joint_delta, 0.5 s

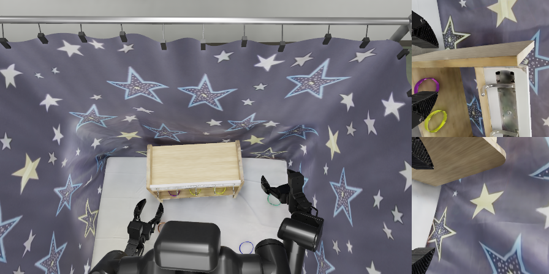R joints 23 -11 -31 -153 1 73 46, 362 -339 336, 77 21 -61, 24 -97 -3, 105. L joints 65 21 -1 -140 7 4 3, 254 188 258, 88 -23 -42, -26 -97 -1, 64. Camera 65 -43 1498, 37 -1 -93, -2 -100 0

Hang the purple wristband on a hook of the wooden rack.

L352487340583437635541463
